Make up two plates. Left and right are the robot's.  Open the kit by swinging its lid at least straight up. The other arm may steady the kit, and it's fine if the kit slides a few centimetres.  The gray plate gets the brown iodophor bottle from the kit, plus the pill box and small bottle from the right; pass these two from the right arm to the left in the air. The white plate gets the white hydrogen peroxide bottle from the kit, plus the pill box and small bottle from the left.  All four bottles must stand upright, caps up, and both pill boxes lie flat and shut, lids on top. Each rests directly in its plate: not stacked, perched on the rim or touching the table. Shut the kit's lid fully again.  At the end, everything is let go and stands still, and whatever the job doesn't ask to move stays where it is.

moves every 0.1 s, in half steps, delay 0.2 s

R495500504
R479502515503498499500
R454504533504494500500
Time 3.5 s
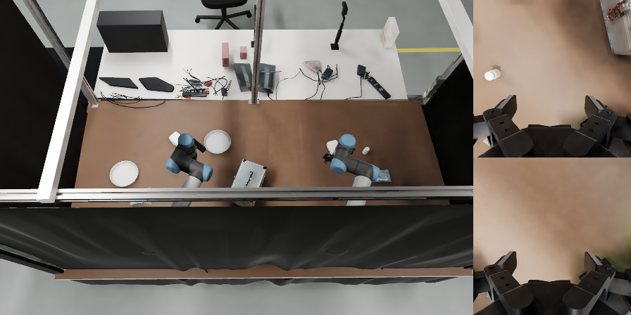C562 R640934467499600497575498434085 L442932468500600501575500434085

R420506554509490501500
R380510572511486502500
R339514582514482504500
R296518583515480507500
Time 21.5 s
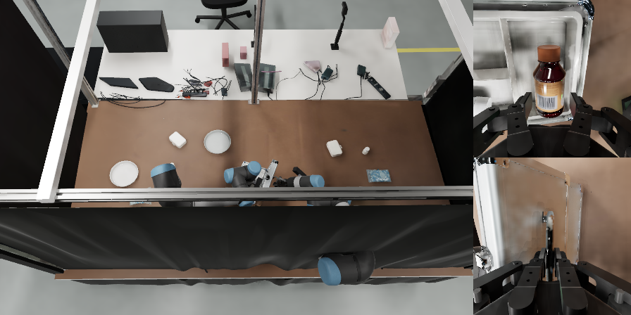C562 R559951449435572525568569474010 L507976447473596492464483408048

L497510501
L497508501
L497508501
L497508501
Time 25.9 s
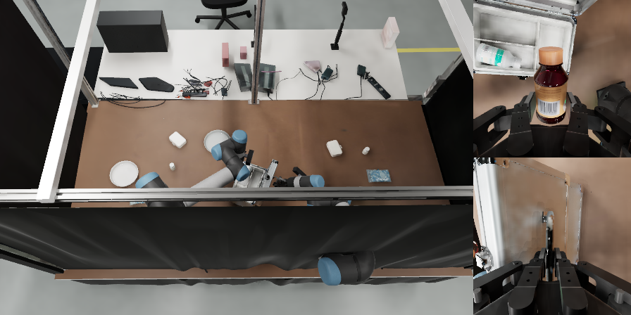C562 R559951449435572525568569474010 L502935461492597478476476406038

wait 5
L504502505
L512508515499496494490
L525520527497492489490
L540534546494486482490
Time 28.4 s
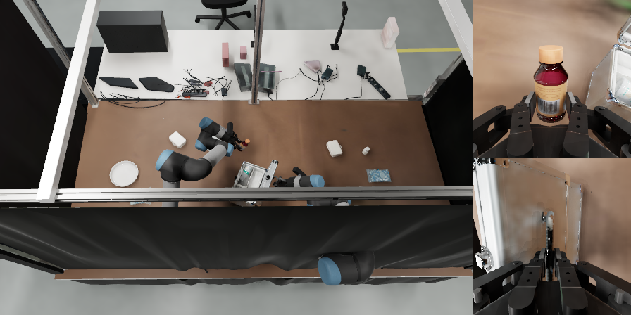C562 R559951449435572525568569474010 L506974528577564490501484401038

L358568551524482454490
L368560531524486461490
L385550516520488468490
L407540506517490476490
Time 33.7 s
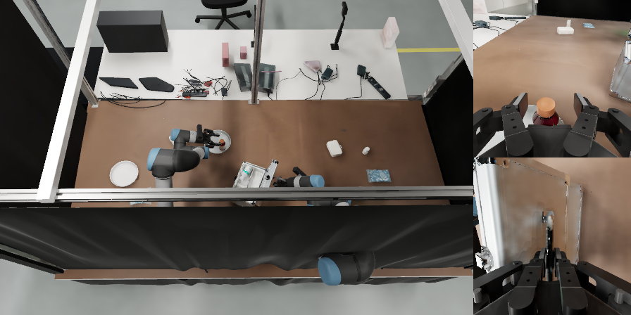C562 R559951449435572524568569474010 L477972534590542509513493401058

L559388416468492532500
L550408427473494528500
L534438448481496519500
L523462467488498512500
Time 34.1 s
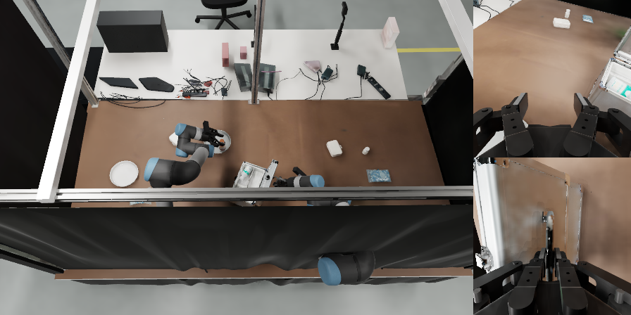C562 R559951449435572524568569474010 L485957524583556505518481404058

L513480480494498506500
L507488488
L504492493
L503496495
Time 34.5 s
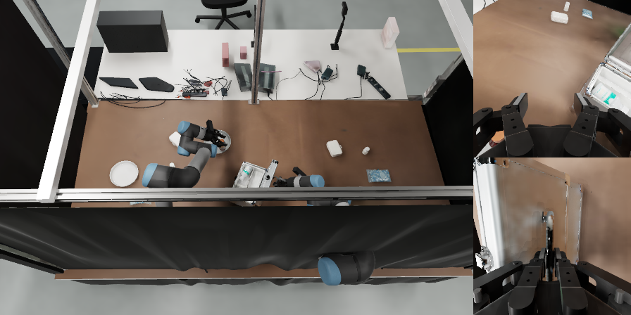C562 R559951449435572524568569474010 L487953521580560503520477405058

L503496495
L503496495
L505496496
L505496496
L504496498
L504498498
L502498497
L502498497
L502498497
L502498497
L502498497
L502496497
L504496498
L503498499
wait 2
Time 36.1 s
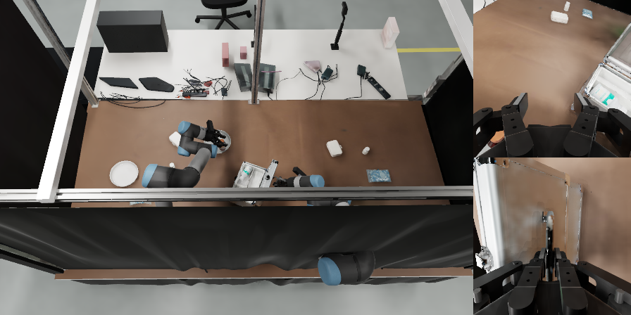C562 R559951449435572524568569474010 L487952520580560503521477405058

hold
L505502496499500502500
L514508490494498506500
L528516477490496513500
L546526463485494521500
L563536447480490528500
L574544433478484536500
L583552419477480542500
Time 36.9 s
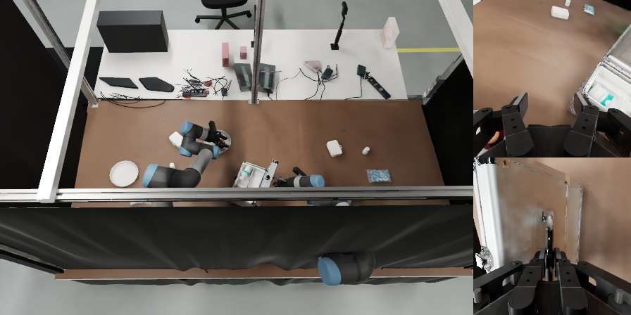C562 R559951449435572524568569474010 L491954517576565502524474406058

L586554410478474547500
L583554403480468551500
L579552398485462552500
L572546399492458551500
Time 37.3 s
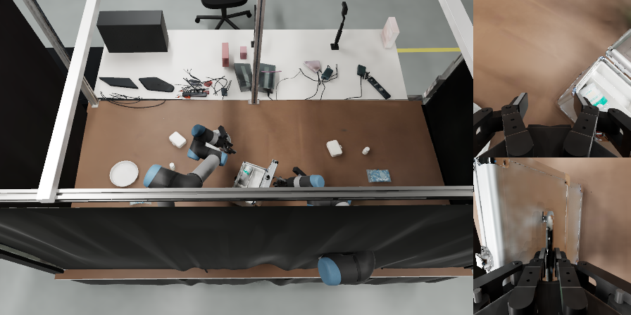C562 R559951449435572524568569474010 L501961507563577500537470412058

L565540402498454548500
L555532407506452544500
L548522414512452538500
L541514422517452529500
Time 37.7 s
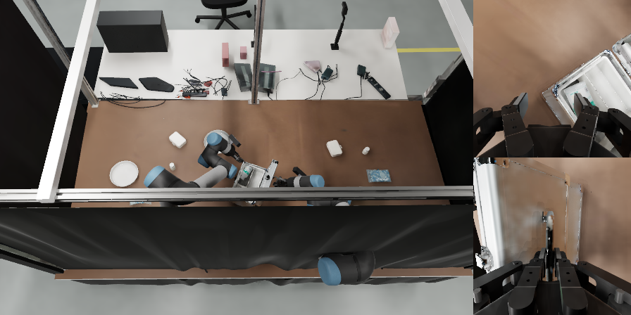C562 R559951449435572524568569474010 L510966495545589507557478421058

L534506429521454523500
L529498438523456516500
L525494447524460510500
L519490458522466506500
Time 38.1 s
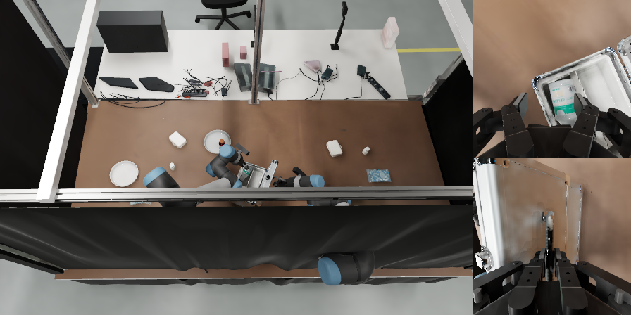C562 R559951449435572524568569474010 L515968486530593521574491433058

L515490467520474503500
L510492476513480501500
L507494485509488501500
L504496490504494500500
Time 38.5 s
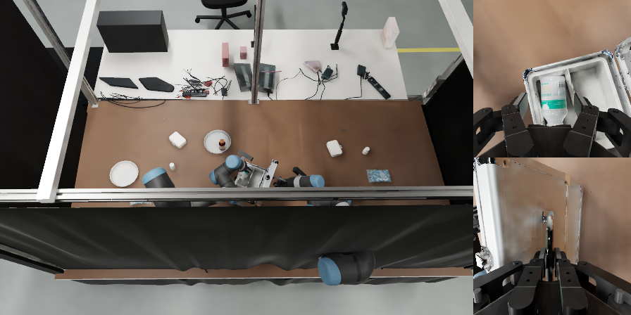C562 R559951449435572524568569474010 L517967481524591533582499443058

L502498497
hold
hold
hold
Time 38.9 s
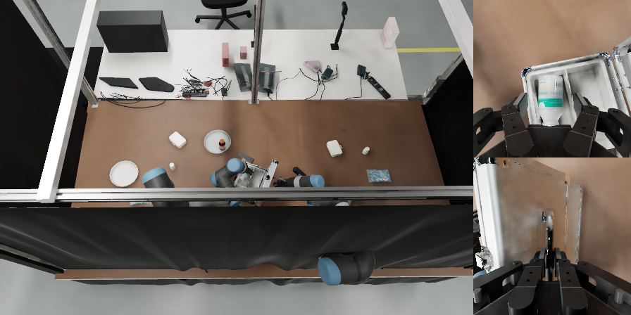C562 R559951449435572524568569474010 L518967480523591535584500445058

hold
L502510504502498501485
L505516510501498503485
L509522515502498504485
L509520512
